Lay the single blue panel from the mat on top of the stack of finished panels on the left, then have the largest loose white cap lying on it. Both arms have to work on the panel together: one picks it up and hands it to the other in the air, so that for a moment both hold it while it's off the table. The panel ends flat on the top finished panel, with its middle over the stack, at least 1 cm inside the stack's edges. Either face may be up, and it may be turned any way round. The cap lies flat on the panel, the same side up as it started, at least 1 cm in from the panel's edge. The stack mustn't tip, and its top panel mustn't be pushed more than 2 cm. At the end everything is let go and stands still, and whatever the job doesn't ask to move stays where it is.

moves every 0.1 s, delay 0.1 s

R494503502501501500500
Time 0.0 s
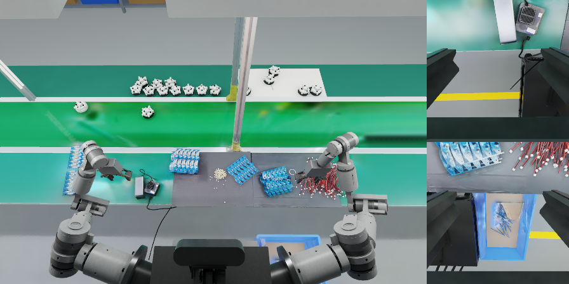C560 R613805369499600500600501501075e648769329 L378802372502600502600498497075e349771333

R491505503501502499500 L498501499
R481510507502505499500 L498501499
R472515511503507499500e487503507
R461520515503508498493e479505509
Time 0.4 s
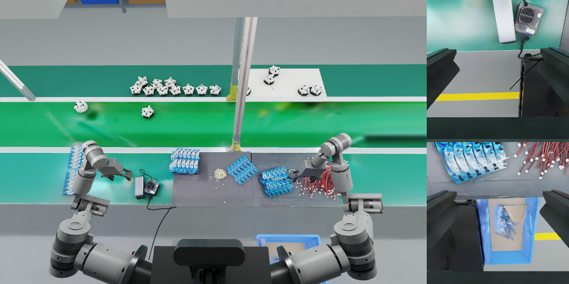C560 R605809372501600504600500492075e641772330 L378802372502600502600498497075e349771333

R454523518504509497493
R449526520505511498491
R448527520506512498500
R448527520506512497495
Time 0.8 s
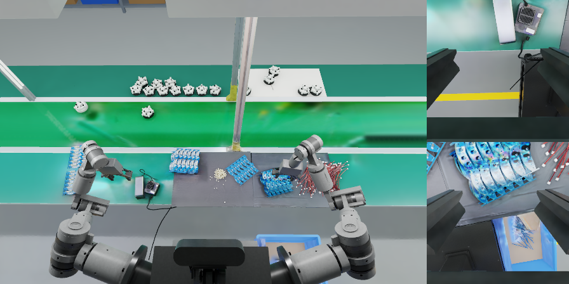C560 R584820381505599511597498474066e626776334 L378802372502600502600498497075e349771333

R447527520505511497500
R448527520505511498494
R450528519505512498500
R454530517505512497494
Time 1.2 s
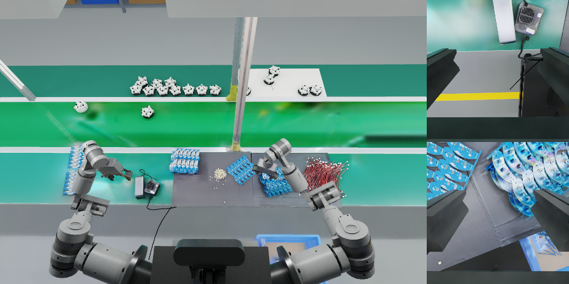C560 R561833391511598518590498456059e605779334 L378802372502600502600498497075e349771333

R458531516505512497500
R464531514505511497494
R469532512505510497500
R476528509504509498495
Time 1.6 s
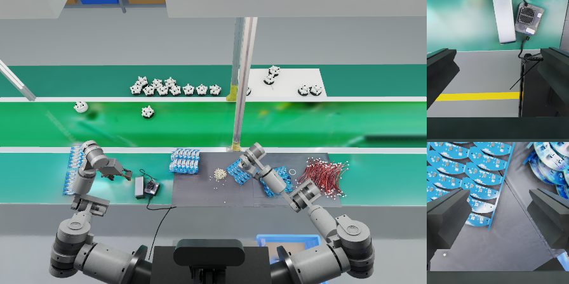C560 R544846398519595524580499439053e587779333 L378802372502600502600498497075e349771333

R482523506503507498500
R488516504502505499500
R493510502501503499500
R499505501
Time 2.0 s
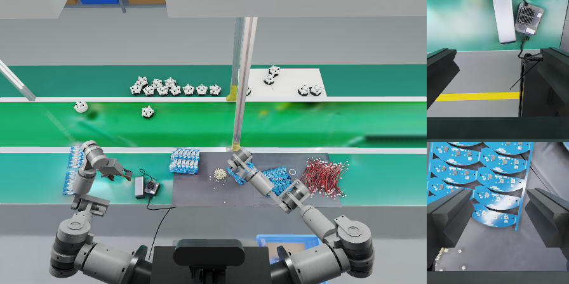C560 R538854400523594526574500433051e578777332 L378802372502600502600498497075e349771333

R503502500
R503501499
R502501500
R503501500
R503500499
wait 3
R498503494497501503488
R494506487494502506488
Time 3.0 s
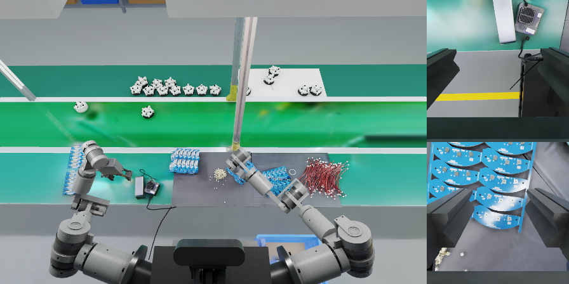C560 R537855399521595524574501432047e577777332 L378802372502600502600498497075e349771333

R490510477489503511468
R487513468485504514477
R489515472487505512476
R491516478490504510493
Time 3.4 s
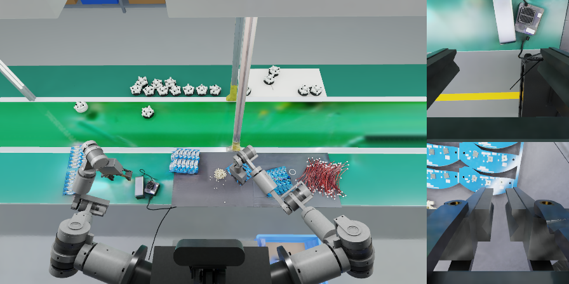C560 R532859388505600506570500428008e580779330 L378802372502600502600498497075e349771333

R497515489495501506492
R502513498
R506508502499499500500
R508503504499498500500
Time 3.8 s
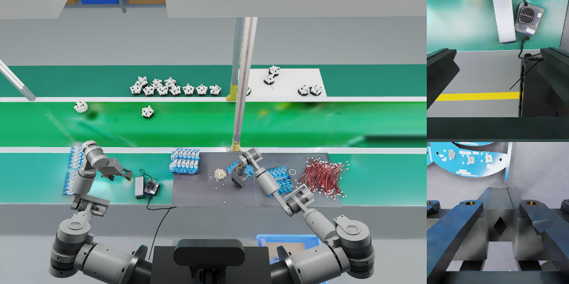C560 R532865385500600500569500428000e582780329 L378802372502600502600498497075e349771333

R511501504500496500500
R512500503500495500500
R513500502500495500500
R513500502500494500500
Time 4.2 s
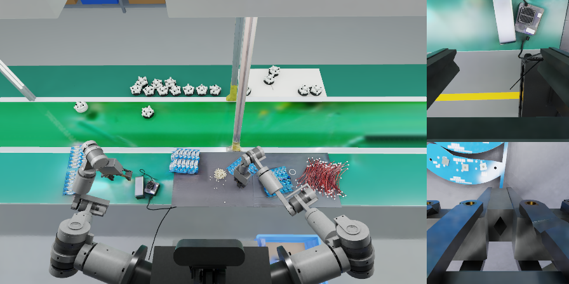C560 R536865387499600500574501433000e586781330 L378802372502600502600498497075e349771333

R513500502500493500500
R512500502500494500500
R512500503500494500500
R512500503500494500500
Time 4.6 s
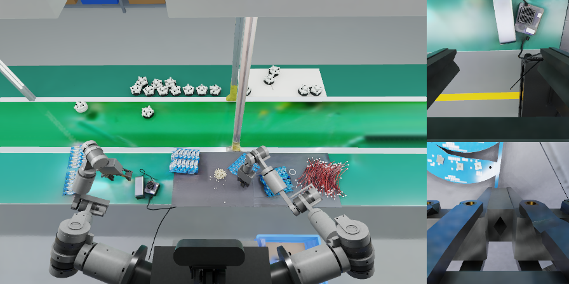C560 R541865388499600500581501441000e590782330 L378802372502600502600498497075e349771333

R510500502500496500500
R507500502500497500500
R503497501501498499514
R500494499502499498506
